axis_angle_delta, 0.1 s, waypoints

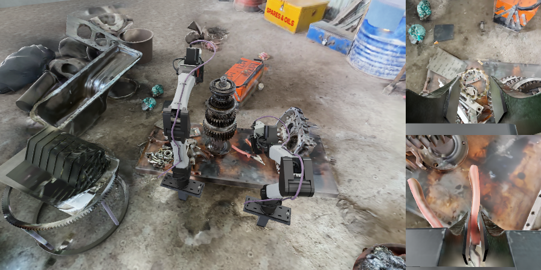R 280 -85 195, 64 47 -61, 60 -80 1, 13. L 416 291 461, 85 22 -48, 25 -97 -1, 45. Camera -552 -68 1095, 67 21 -72, 31 -95 1

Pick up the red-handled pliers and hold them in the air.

right position: -3.6 -0.8 8.8; rotation: 0.16 0.00 0.99 7.1; gripper: 0.0
left position: -1.6 -6.8 8.1; rotation: -0.03 -0.15 -0.99 12.9; gripper: 3.0
